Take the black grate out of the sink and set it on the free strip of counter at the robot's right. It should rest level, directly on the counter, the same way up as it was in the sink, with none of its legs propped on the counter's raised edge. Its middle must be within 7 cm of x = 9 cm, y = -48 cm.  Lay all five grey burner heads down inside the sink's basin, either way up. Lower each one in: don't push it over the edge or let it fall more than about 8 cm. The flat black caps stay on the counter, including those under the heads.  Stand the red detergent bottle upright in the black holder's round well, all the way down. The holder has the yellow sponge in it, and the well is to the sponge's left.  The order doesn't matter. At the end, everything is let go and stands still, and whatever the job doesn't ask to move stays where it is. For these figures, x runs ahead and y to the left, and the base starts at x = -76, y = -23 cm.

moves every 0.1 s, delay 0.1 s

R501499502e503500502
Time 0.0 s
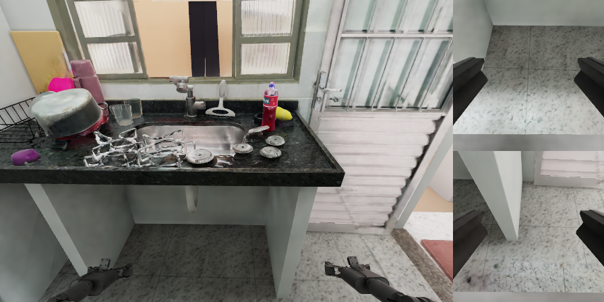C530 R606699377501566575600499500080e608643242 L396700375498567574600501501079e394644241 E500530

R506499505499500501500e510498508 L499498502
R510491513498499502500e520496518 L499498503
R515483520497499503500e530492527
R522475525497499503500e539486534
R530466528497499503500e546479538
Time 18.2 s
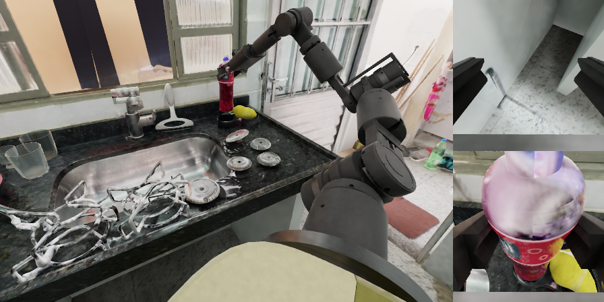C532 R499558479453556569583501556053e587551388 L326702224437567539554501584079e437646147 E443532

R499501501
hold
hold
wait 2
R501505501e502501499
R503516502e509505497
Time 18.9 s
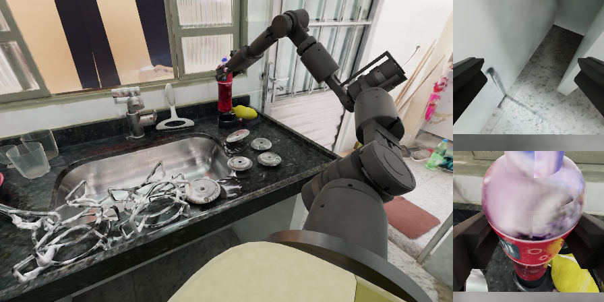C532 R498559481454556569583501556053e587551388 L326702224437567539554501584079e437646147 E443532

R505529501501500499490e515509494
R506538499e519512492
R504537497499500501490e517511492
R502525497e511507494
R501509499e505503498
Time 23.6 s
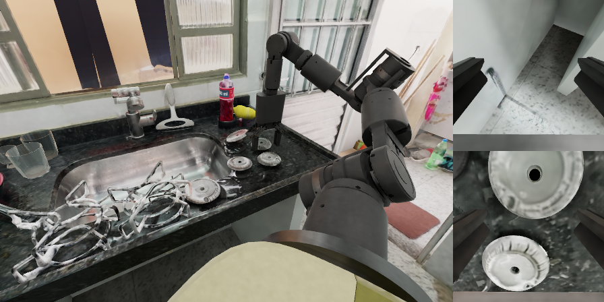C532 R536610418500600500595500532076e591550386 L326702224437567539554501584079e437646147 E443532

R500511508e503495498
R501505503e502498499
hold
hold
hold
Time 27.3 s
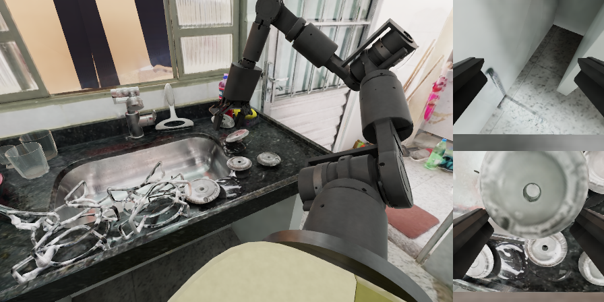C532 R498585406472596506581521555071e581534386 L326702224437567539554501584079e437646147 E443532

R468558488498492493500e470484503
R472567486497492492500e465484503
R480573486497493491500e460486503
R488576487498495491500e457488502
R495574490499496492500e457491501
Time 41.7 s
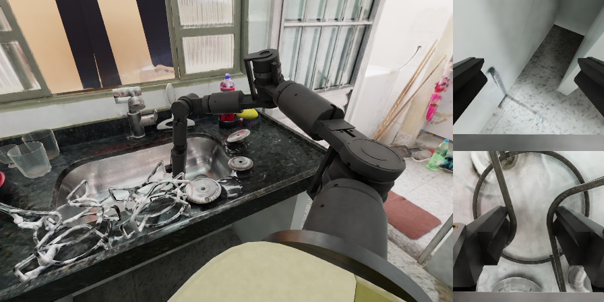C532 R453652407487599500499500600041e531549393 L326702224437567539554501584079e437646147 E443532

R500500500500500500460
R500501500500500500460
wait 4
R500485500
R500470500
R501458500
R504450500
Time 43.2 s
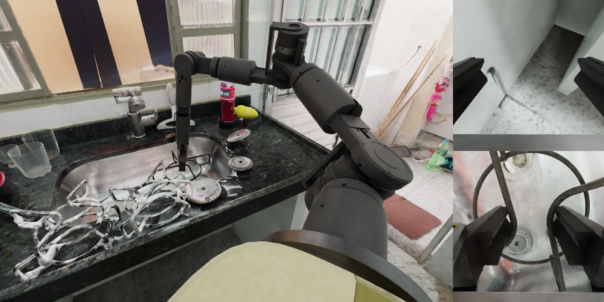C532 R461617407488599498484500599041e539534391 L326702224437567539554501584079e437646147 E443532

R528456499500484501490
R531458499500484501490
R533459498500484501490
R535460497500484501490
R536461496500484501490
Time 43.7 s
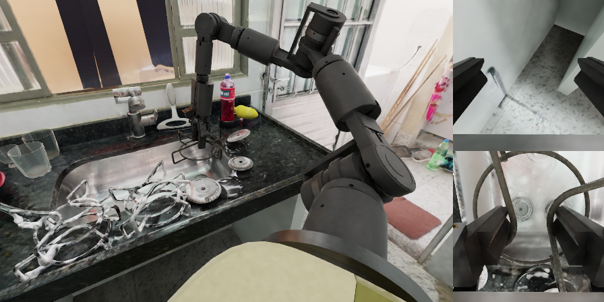C532 R478594406488599494453499588041e551527389 L326702224437567539554501584079e437646147 E443532

R537463496500484501490
R538464496500483501490
R539466494500483501490
R540467493500484501490
R523481496500492500490
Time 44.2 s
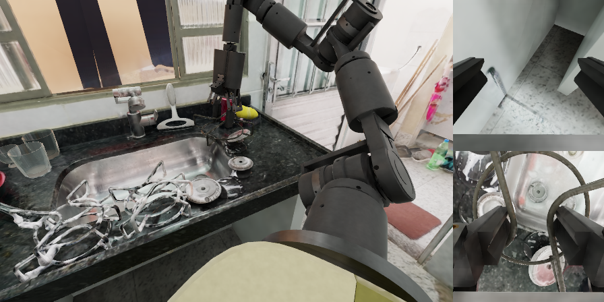C532 R499574403489599490426499567041e562523386 L326702224437567539554501584079e437646147 E443532

R504496499
hold
hold
hold
R510501506e508503500
R537506520503501500490e528509499
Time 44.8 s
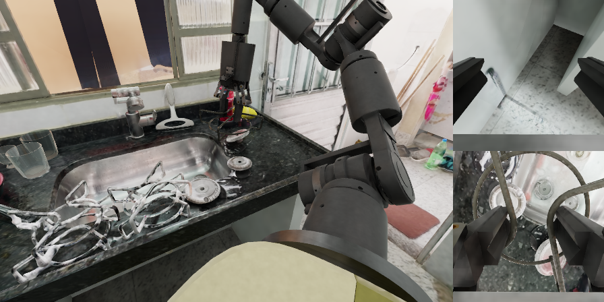C532 R503571403489599490423498564041e567524385 L326702224437567539554501584079e437646147 E443532

R568515532505503499490e552520497
R588528533504503499490e564534495
R592543524502501499490e565549493
R583556512498499499490e556559493
R561559502496496500490e539560493
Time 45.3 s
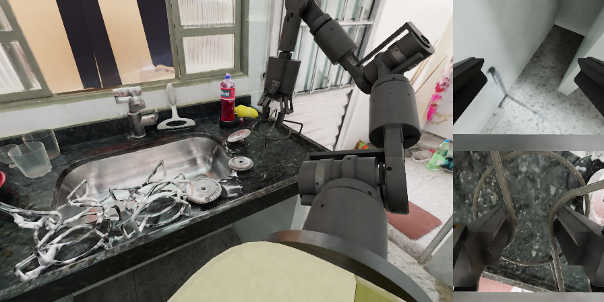C532 R543586416492600496424497565041e591538383 L326702224437567539554501584079e437646148 E443532

R538552496496495500490e524552495
R519533496497497500490e512533497
R506513498e504513498
R501502499
hold
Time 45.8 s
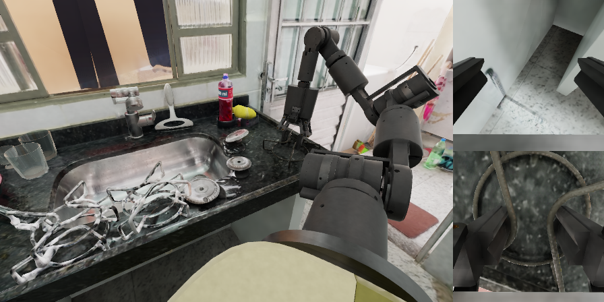C532 R558604415493599490421500561041e602557381 L326702224437567539554501584079e437646147 E443532

hold
hold
R500500500500500500538
R500500500500500500538
R500501500500500500535
R500501500500500500516
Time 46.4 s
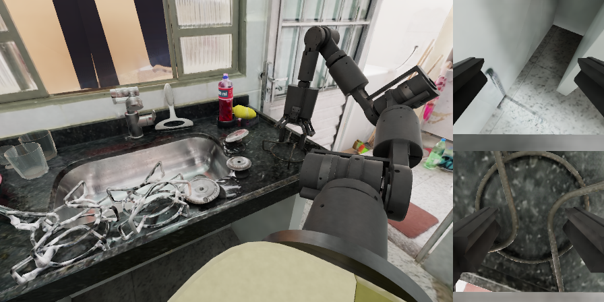C532 R558604415493599490421500561067e602557381 L326702224437567539554501584079e437646147 E443532

hold
hold
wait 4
R500491500
R500481500
R495474498501499499500
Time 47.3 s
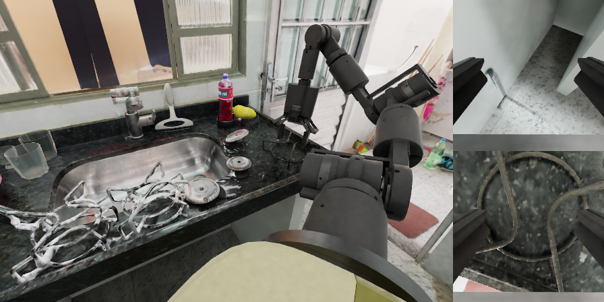C532 R558602415493599490421500561077e601555381 L326702224437567539554501584079e437646147 E443532

R490471496501499498500
R482473490500499494500
R476477484501498490500
R486488490501498493500
R497497498
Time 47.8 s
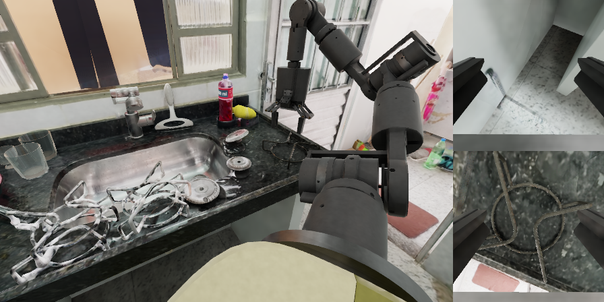C532 R550588410502600491420507559077e594540382 L326702224437567539554501584079e437646147 E443532

hold
hold
hold
R491504502501499500500e497499501
R467513503505497500500e489496505
R442524498507496500500e480495509
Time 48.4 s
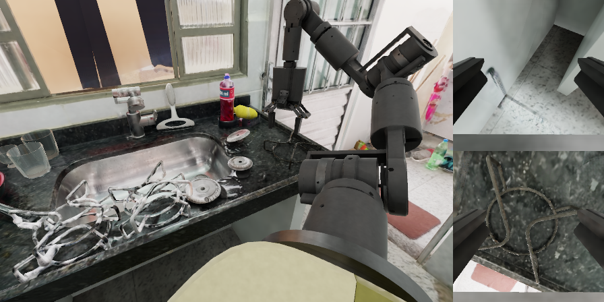C532 R547590411503600494419506558077e592538383 L326702224437567539554501584079e437646147 E443532

R429532487506494502500e474496511
R436534477502494503500e476498510
R459525479500496502500e483500507
R485511491e493501503
R498502498
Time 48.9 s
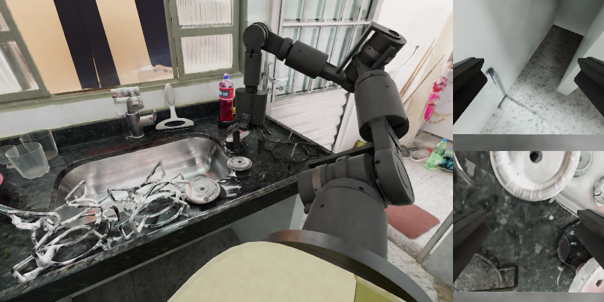C532 R518603404500600500415500552077e582537387 L326702224437567539554501584079e437646147 E443532

hold
hold
hold
R497509496e501499499
R492524486e503497498
R493527483e503496498
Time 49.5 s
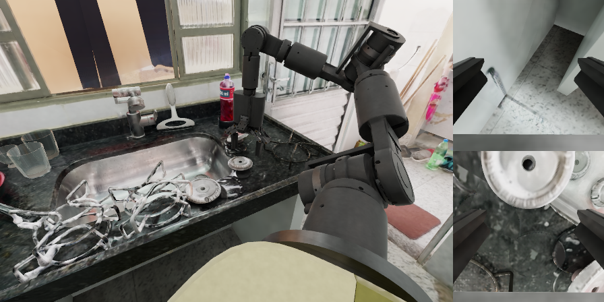C532 R516606402500600500415500552077e582536387 L326702224437567539554501584079e437646147 E443532

R498514491e502498498
R500503498
hold
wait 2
R500500500500500500495
R500500500500500500495
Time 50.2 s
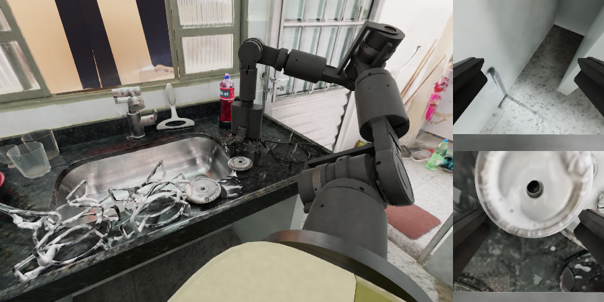C532 R515612399500600500415500552076e583535386 L326702224437567539554501584079e437646147 E443532

R500500500500500500495
R500500500500500500492
R500500500500500500495
R500500500500500500495
R500500500500500500506
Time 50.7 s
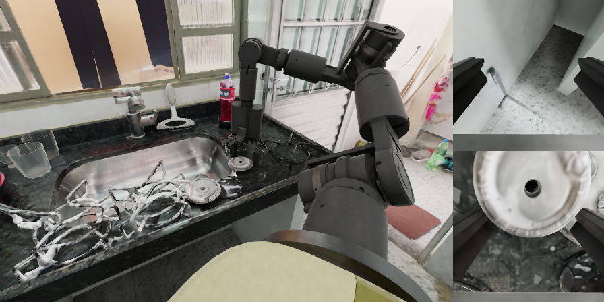C532 R515612399500600500414500552072e582535386 L326702224437567539554501584079e437646147 E443532

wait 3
R500490500
R500479500
R492472501501499499500
R483469501501498497500
R475471497502498494500
R470473495503498492500
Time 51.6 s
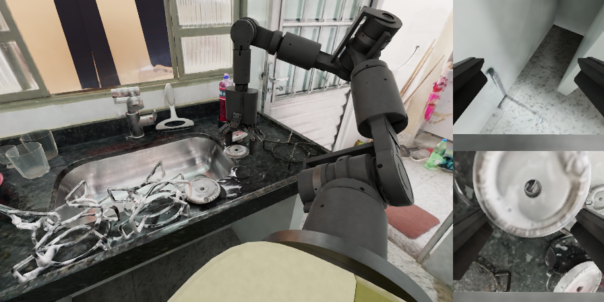C532 R510599399503600502414502551072e575528386 L326702224437567539554501584079e437646147 E443532

R482486496502498495500
R495497498
R500500500
hold
hold
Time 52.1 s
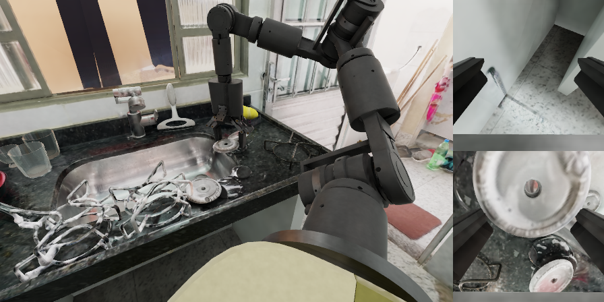C532 R504593398508600504413506549072e563521385 L326702224437567539554501584079e437646147 E443532

R495504502500502500500e496501501
R481515507500508502500e487504504
R463529515500515504500e476508507
R449543522500520506500e466513509
R441558527500525507500e459520510
R441568530501527506500e455527510
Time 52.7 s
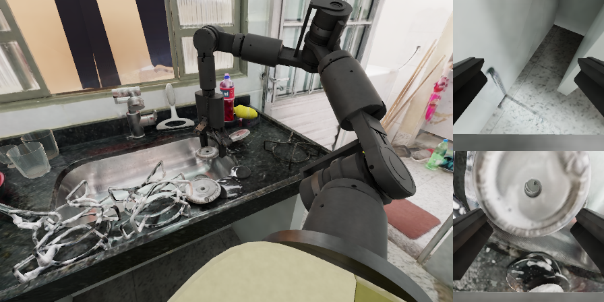C532 R486608406502600502430500571072e552526388 L326702224437567539554501584079e437646147 E443532

R444576531502527506500e454534509
R452581530502527506500e458539507
R461578527502525506500e464540504
R472568521502520505500e471537502
R482554515502515503500e479530500
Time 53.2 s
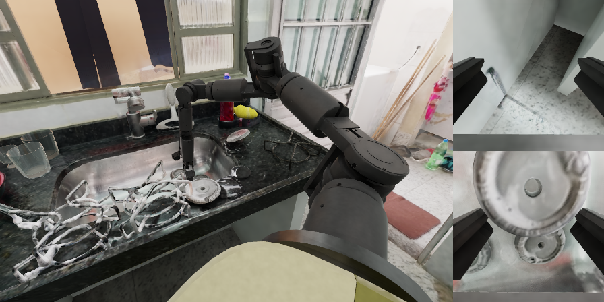C532 R459647422492599507474491596072e531543392 L326702224437567539554501584079e437646147 E443532

R491533508501509501500e487519499
R497513502e496507500
R499502500
hold
hold
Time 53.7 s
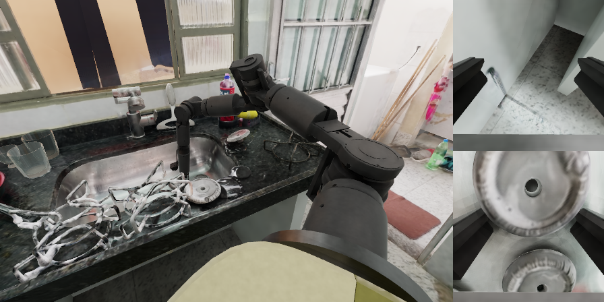C532 R455659425491599510486489598072e525551392 L326702224437567539554501584079e437646147 E443532

hold
hold
R500501500500499500514
R500501501500500500506
R500500500500500500505
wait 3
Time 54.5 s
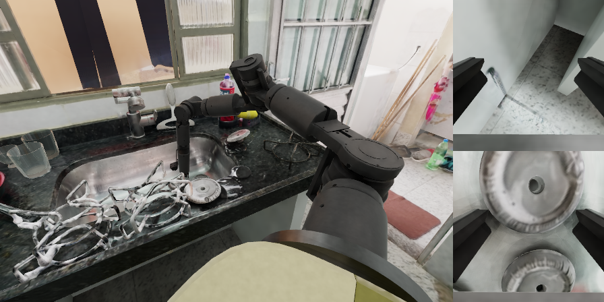C532 R455659425491599510485489598075e526550392 L326702224437567539554501584079e437646147 E443532

hold
R503488501
R505476501
R506464502501502502500
R508456502503504503500
R512454503506506504500
R515455503507508505500
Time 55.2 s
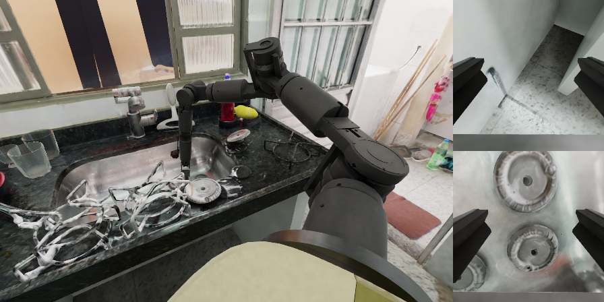C532 R458642425488598513490485598075e533541392 L326702224437567539554501584079e437646147 E443532

R519455502508509505500
R520454501508509505500
R512475500504504503500
R502494501
hold
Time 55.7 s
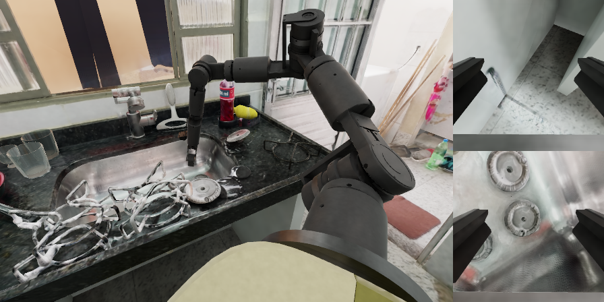C532 R467623426484595526505475597075e548528390 L326702224437567539554501584079e437646147 E443532

hold
R505494505500504501500e506499500
R517478518498514506500e521499500
R532459532495527512500e541500499
R548446539491537518500e556505497
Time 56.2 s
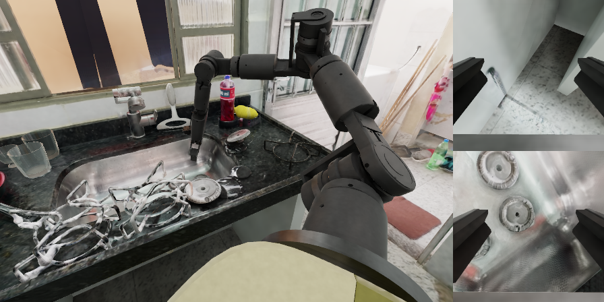C532 R472617431482595526521478595075e555529389 L326702224437567539554501584079e437646147 E443532

R563443536485543523500e568514495
R571447527479547527500e571526492
R573459514473546529500e568539489
R567473500469540530500e560550487
R554483489468534531500e547556487
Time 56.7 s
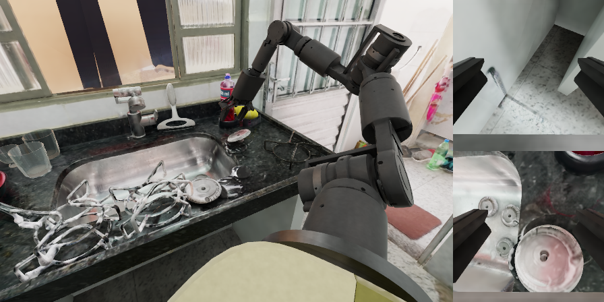C532 R507591445456589515583533545075e588541385 L326702224437567539554501584079e437646148 E443532

R540492483468526529500e534558488
R527497481471518524500e519551491
R517500483477511518500e510539493
R509502489487506511500e506524495
R502501496495502504500e502511498
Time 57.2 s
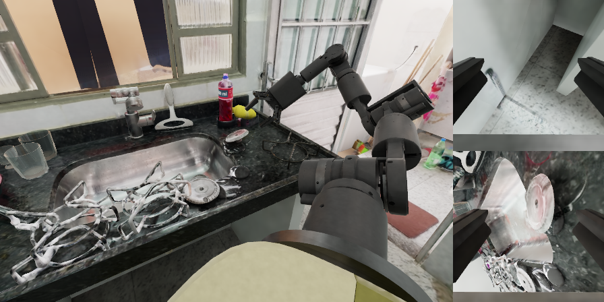C532 R524588437424565498565575485075e602565380 L326702224437567539554501584079e437646147 E443532

hold
hold
hold
hold
hold
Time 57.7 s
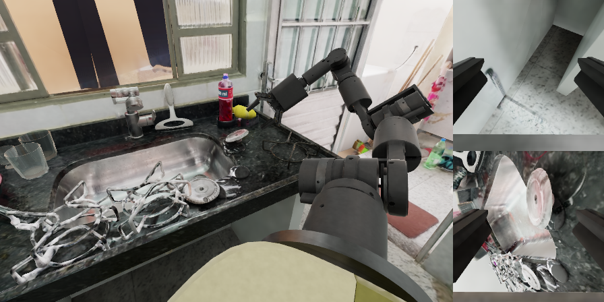C532 R524588436423563496563576482075e603568380 L326702224437567539554501584079e437646147 E443532

hold
R499501500e500502500
R495502499501499500500e500501500
R490504499e501500500
R487507498501498500500e502498500
R486509498e502497500
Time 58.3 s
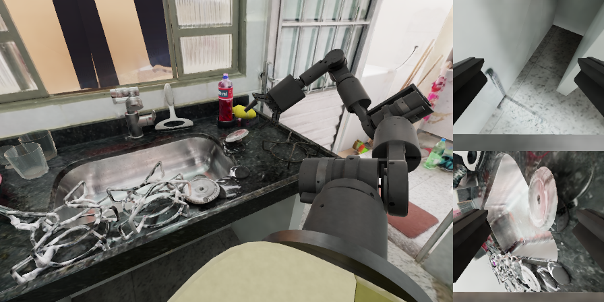C532 R522589436423563496563576484075e603567379 L326702224437567539554501584079e437646147 E443532

R486510498501499500500e504496499
R487512498e505495499
R490510498e505492500 L501498500e500505499
R493513500499500499500e506492500 Le500509499
R496515501498501499500e507493500 L500505500
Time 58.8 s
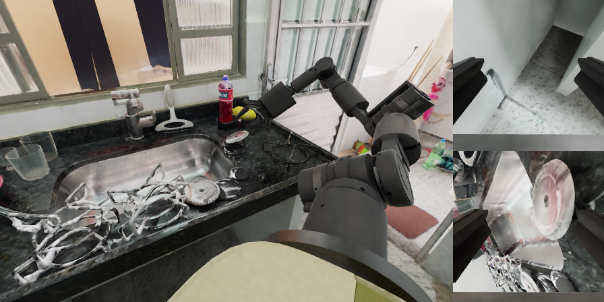C532 R514595435422563496563577486075e605567378 L326703224437567539554502584079e437646147 E443532

R499515500497502499500e509495499 L500502500
R499510501e508497500
R500507501e507499501
R500503500e506501502
Re506502502
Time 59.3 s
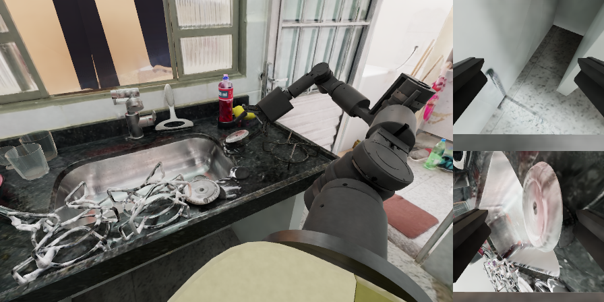C532 R514599435423564495563575483075e606564377 L326703224437567539554502584079e437646147 E443532

Re506502502
Re506502502
Re506502502
R500501500500501500460
R500501500500501500460
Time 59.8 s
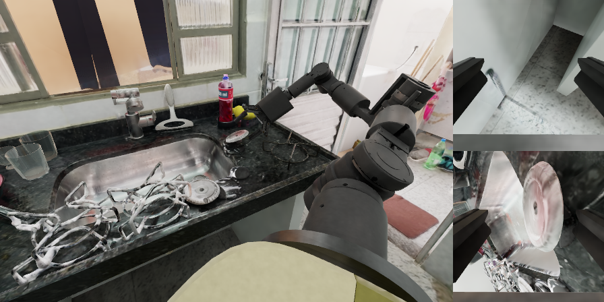C532 R513599435423563495563576483071e606564377 L326703224437567539554502584079e437646147 E443532

R500501500500500500460
R500501500500500500460
R500501500500500500473
R500501500500500500488
R500501500500500500492
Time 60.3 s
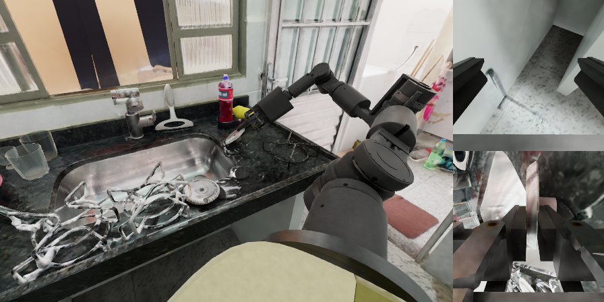C532 R513599435422563496563576483009e605564377 L326703224437567539554502584079e437646147 E443532

R500500500500500500492
R500501500500500500492
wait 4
R496488501
R491475502
R480469497497497499491
R472466492495495498491
R483481494497497499491
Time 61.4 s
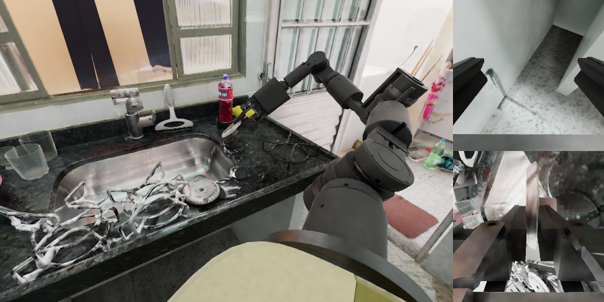C532 R508589435424564492565574482009e600561381 L326703224437567539554502584079e437646147 E443532

R496496499
hold
hold
hold
R490503501501498499491e494497503
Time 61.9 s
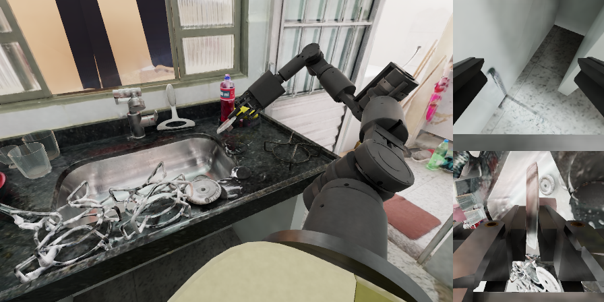C532 R505586434424565490565574482009e594558385 L326703224437567539554502584079e437646148 E443532

R465510502505493498491e479492511
R432524499510488497491e461489519
R406544489511483496491e443492523
R391565473510479496491e428501524
R387584452508477497491e420515519
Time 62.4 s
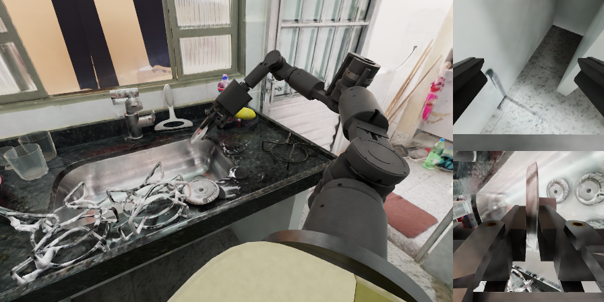C532 R472599432430569484569572507009e577555392 L326703224437567539554502584079e437646147 E443532

R397593435504479500491e424529511
R417591428501482501491e435536502
R442576433500486501491e450534497
R468548454499492500491e471523496
R489518482e489510498
